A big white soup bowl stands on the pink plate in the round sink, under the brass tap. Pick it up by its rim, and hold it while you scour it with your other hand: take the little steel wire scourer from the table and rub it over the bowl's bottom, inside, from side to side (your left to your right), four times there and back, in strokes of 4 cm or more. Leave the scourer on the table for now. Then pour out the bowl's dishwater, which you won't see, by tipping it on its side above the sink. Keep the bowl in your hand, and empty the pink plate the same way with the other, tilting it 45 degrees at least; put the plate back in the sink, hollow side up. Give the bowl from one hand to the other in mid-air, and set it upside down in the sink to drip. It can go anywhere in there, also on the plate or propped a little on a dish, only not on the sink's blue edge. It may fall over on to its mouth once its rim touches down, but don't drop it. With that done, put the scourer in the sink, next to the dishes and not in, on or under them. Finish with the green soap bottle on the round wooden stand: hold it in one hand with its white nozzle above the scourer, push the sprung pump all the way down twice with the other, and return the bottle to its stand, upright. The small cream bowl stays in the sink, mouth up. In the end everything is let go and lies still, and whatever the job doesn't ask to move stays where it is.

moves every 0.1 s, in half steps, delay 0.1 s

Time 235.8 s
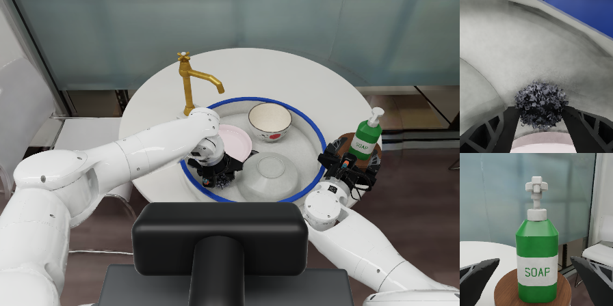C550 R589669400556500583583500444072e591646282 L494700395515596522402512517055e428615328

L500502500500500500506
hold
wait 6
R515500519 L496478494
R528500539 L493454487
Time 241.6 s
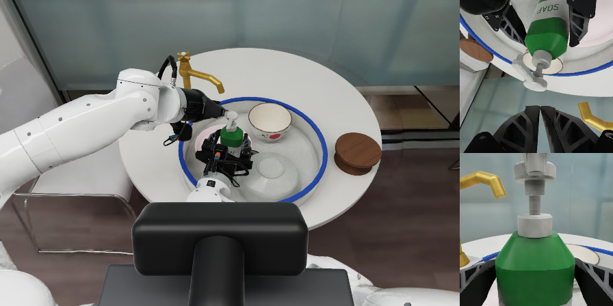C550 R502668410523501597597499477062e547654298 L497639405559557557421526555000e399601314

R481498497502496501490 L499498502503502499500
R483496498
R483498498 L499498502501500498500
R481500497 L496500503504500497500
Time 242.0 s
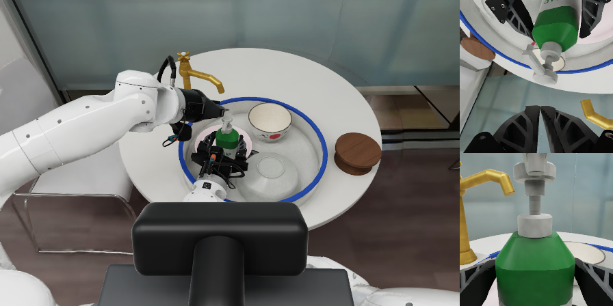C550 R499669409522501598598500478062e546653298 L497638405560556557421526556000e398601314

R481498497 L496500503
R487496498
R493492501
R497492501
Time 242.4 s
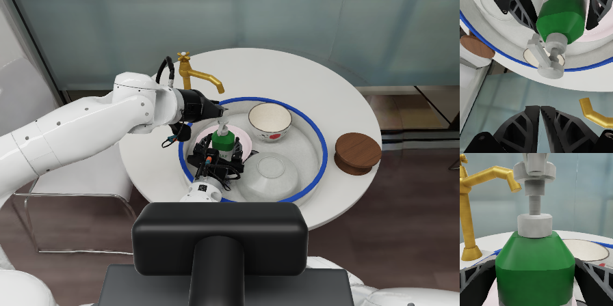C550 R497670409522501598598500478062e544653298 L497638406560555558422526556000e398601313

R497492501
R497492501
R497492501
R497492501
R497494501
R497494501
hold
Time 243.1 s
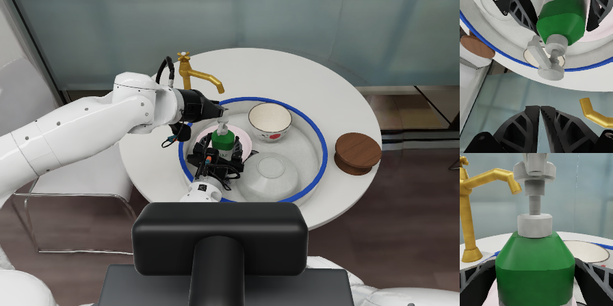C550 R497669409521501598598500479062e544653298 L497638406560555558422526557000e398602313

hold
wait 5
R503504499503500499490 L500526500
R507506499 L500554500
R506508501 L499562497
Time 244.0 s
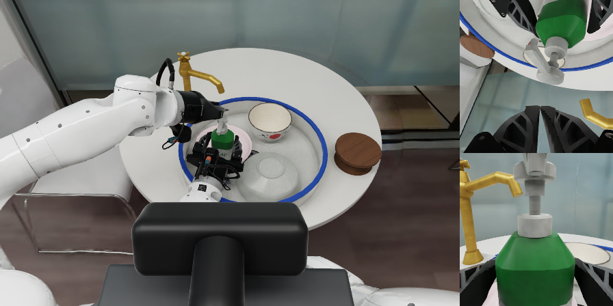C550 R497669409521499598598500479062e544653298 L497643406560554559422525557000e398603313

R504506500500502500490 L501550498
R503504499 L502540501
L499548497
L499534497
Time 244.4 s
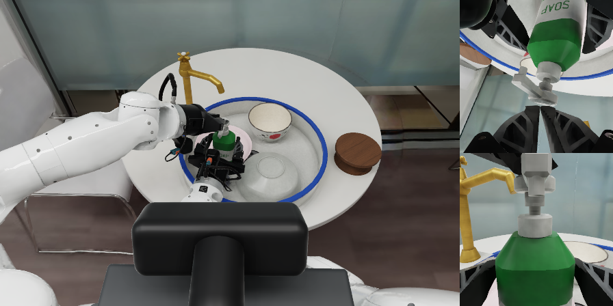C550 R498670409522499598598499478062e544653298 L497649406561553559422526557000e398605313

L497522496
R497494501 L497502496
R497494501 L497486496
R499494502 L497472496
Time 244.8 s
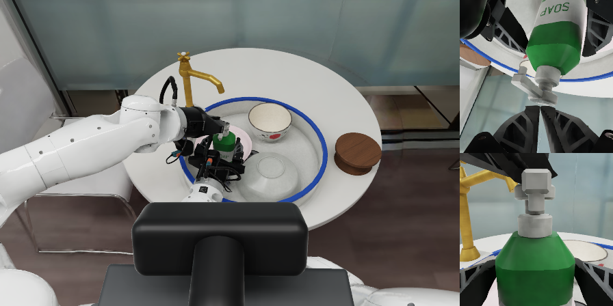C550 R498670409522499598598500478062e544653298 L497649406560554559422526557000e399605313

L499468497
L499482497
L498492499e499508497
R503506499 L497514501e502516496
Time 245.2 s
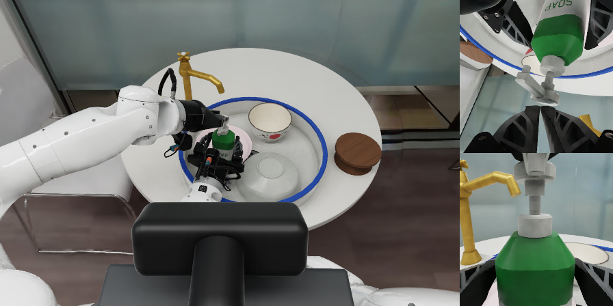C550 R498669409522498598598500478062e544653298 L497645406560555558422526557000e398604313

R503506499 L499532502
R503506499 L500542500
R500502500 L499548497
L499534497
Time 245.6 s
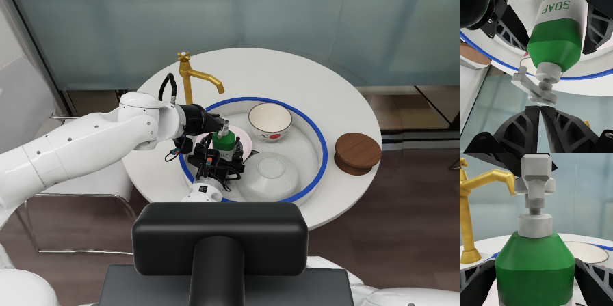C550 R498670409522499598598500478062e544653298 L497649406561553559422526557000e398607313

L497522496
R497494501 L497494496
R497494501 L497474496
R499494502 L499464497
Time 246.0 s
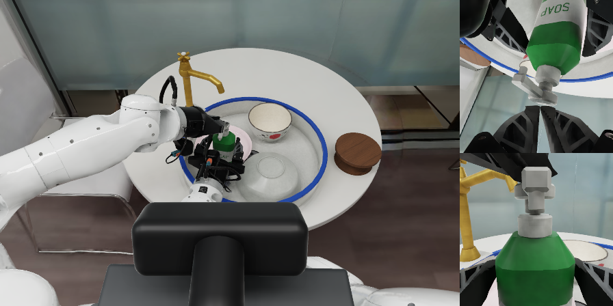C550 R498670409522499598598500478062e544653298 L497648406560554559422526557000e399607313

R499496502 L499480497
L498482499
R501506498 L497478501
R503506499 L499472502
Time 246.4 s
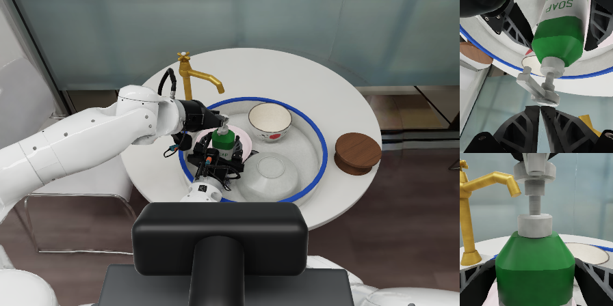C550 R498669409522498598598500478062e544653298 L497644406560555558422526557000e398605313

R503506499 L499478502
R503506499 L499482502
R503506499 L499482502
R503506499 L500482500
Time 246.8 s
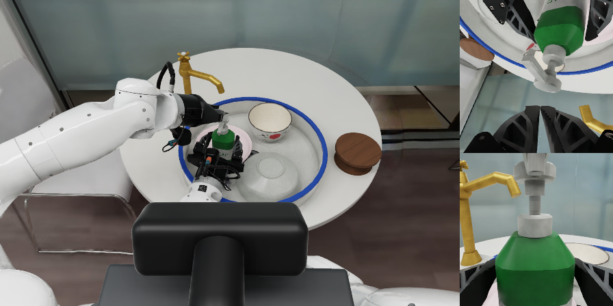C550 R498669409522498598598500478062e544653298 L497641406560555558422526557000e398604313

R503506499 L500482500
R503506499 L499488502
R501504498 L499492502
hold
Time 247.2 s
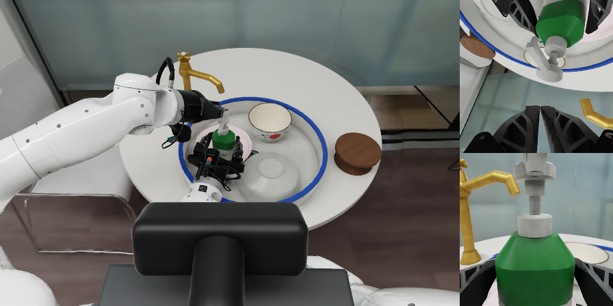C550 R498669409522499598598500478062e544653298 L497639406560555558422526557000e397603313

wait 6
R527490509 L488488489
R554480516500502500490 L476478477
R546484515 L480480486
R545482514 L487488491
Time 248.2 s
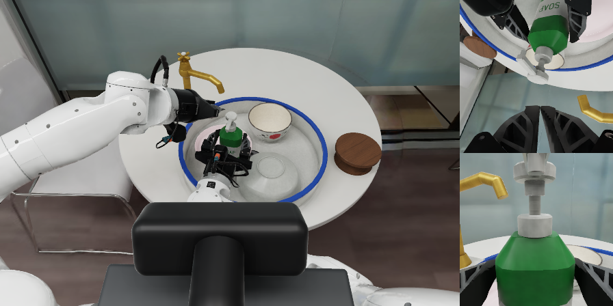C550 R504667411523499597597500477062e549653298 L494636403560555558422526557000e395602311

R552476517502502501490 L490492488
R571472523 L488490489
R542482515 L492492494
R542478515 L494494495
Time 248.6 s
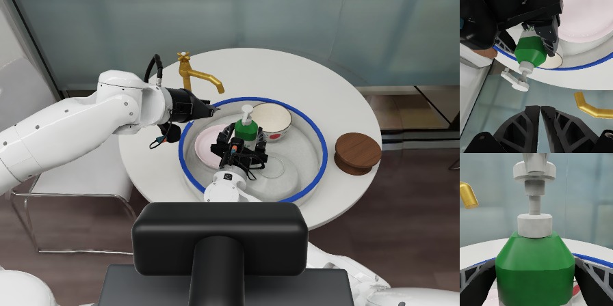C550 R515663414525499597597500475062e556653298 L492634401560555558422526557000e393601308

R552476517500502500490 L495494493
R571472523 L492492494
R542480515 L496494496
R546482512 L496496496
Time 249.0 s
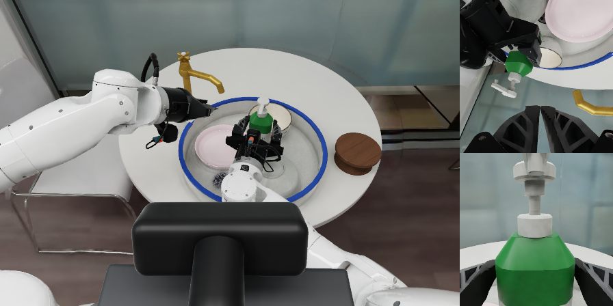C550 R525660417526499597597500474062e563652298 L491632400560555558422526557000e392600307

R555482515500502500490 L496496496
R579480517e532496489 L494494495
R546486512e516500490 L497496496
R548492507503504499490 L497498496
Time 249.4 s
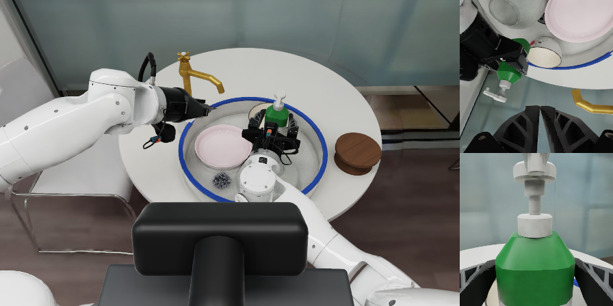C550 R536657420527499596596500473062e569651296 L490632399560555558422526557000e391600306

R557494507 L497498496
R579492508 L497496496
R549494505 L499496497
R548498502500504500490 L498498499500502500514
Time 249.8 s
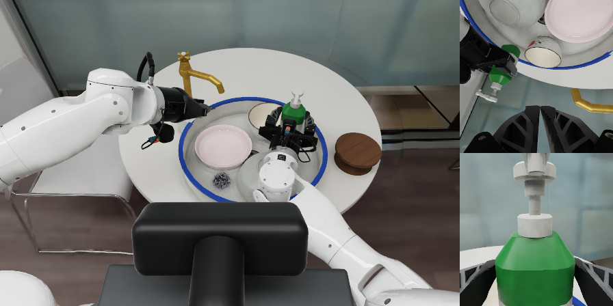C550 R546656421528498596596499472062e574650295 L489631398560555558422526557000e391599306

R557502502 L498500499500502500507
R580502502502504501490
R551502501
R547504499501504498490 L500500500500500500518
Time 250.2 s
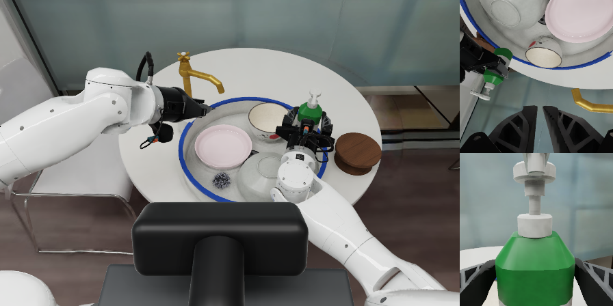C550 R559657421530498595595500470062e580648292 L489631398561555558422526557004e390599305

R560506501 L500500500500500500519
R580508500 L500500500500500500510
R554504500e513498487
R549506500500504500490e509500487 L500500500500500500519
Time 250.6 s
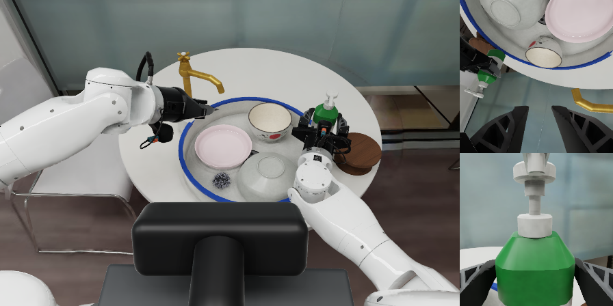C550 R569658421530498595595499470062e584647290 L489631398561555558422526557022e390599305

R560508501 L500500500500500500519
R579508500502504501490 L500500500500500500510
R555502499
R552506499 L500500500500500500519
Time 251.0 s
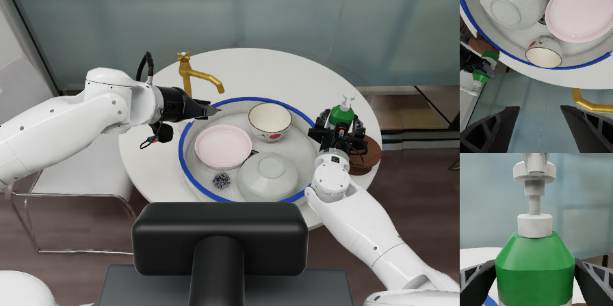C550 R580659421532498595595500468062e587646288 L489631398561555558422526557040e390599305

R555506501500502500490 L500500500500500500519
R570506499501506498490 L500500500500500500511
R551502501
R530502499
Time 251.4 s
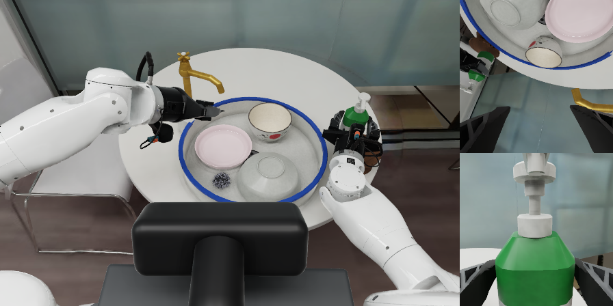C550 R591661421533498594594500467062e590644286 L489631398561555558422526557059e390599305

R525500499 L500500500500500500513
R527500500 L500500500500500500513
R531500500 L500500500500500500507
R525500499500504500490
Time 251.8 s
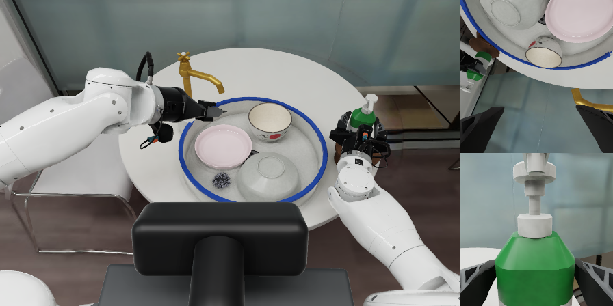C550 R595661421534498594594500466062e592644286 L489631398561555558422526557071e390599305

R521500499
R520500501
R520498501
R520496501
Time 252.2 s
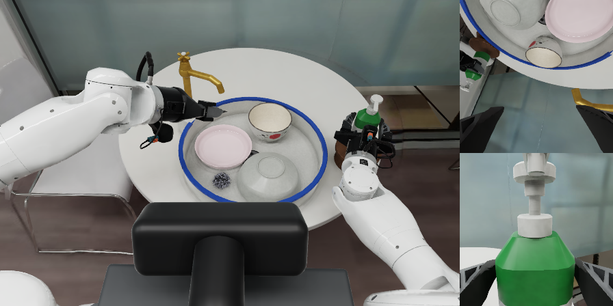C550 R598662421535499594594500465062e592643286 L489631398561555558422526557071e390599305

R517496502
R511498501
R506496501
R504494500
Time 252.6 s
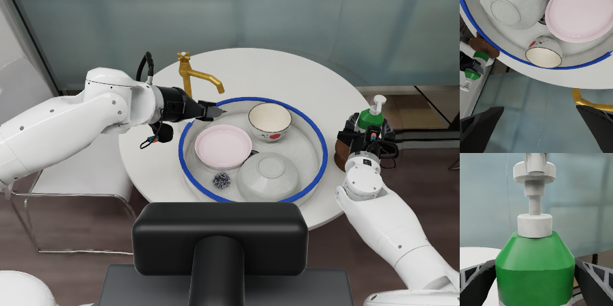C550 R600662421535498594594500465062e593643285 L489631398561555558422526557071e390599305

R504494500
R503496499
R502498501
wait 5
R500512500
R500528500498500499490
R498540499
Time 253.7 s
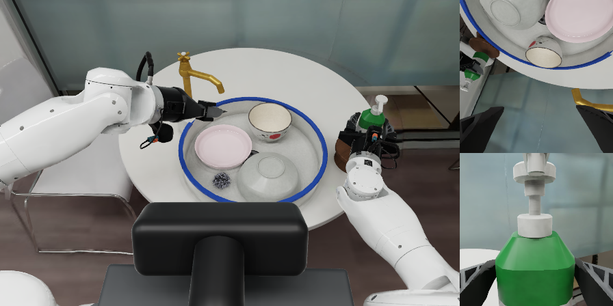C550 R601664421535498594594500465062e592643286 L489631398561555558422526557071e390599305

R496538500496502498490
R496522500496502498514
R496506500498500499511
R497504501498500499510
